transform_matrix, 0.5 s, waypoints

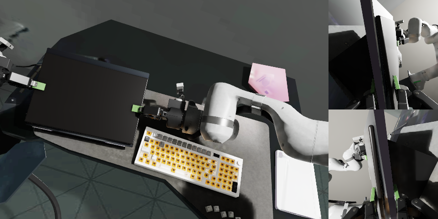R 505 4 112, 3 98 -19, 45 -18 -87, 34. L 485 321 110, 15 -97 -19, -43 -23 87, 34. Camera 0 3 864, 58 -10 -81, 17 -95 25
right matrix: 0.890 0.454 0.033 0.505 0.058 -0.185 0.981 0.004 0.452 -0.872 -0.191 0.112; gripper: 0.034
left matrix: 0.891 -0.428 0.150 0.485 0.051 -0.235 -0.971 0.321 0.450 0.873 -0.188 0.110; gripper: 0.034

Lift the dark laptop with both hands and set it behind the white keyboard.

right matrix: 0.890 0.454 0.033 0.505 0.057 -0.184 0.981 0.005 0.452 -0.872 -0.189 0.157; gripper: 0.000
left matrix: 0.891 -0.427 0.152 0.486 0.053 -0.235 -0.971 0.321 0.450 0.873 -0.187 0.153; gripper: 0.000
